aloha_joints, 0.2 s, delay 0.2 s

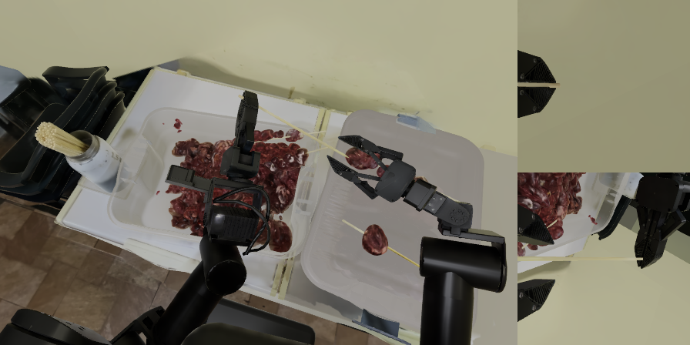R joints -14 -19 5 -107 4 -2 64, 504 -51 327, 41 89 -18, 79 -26 55, 42. L joints 6 1 -25 -126 46 -21 25, 509 155 418, 96 15 24, -15 -44 88, 4. Camera 155 26 862, 41 13 -90, 29 -96 0
[0.104, 0.019, -0.429, -2.194, 0.799, -0.360, 0.431, 0.04, -0.243, -0.332, 0.081, -1.871, 0.077, -0.037, 1.111, 0.40]

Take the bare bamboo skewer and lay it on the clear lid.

[0.072, 0.073, -0.471, -2.178, 0.812, -0.410, 0.471, 0.00, -0.279, -0.346, 0.150, -1.846, 0.074, -0.027, 1.054, 0.41]
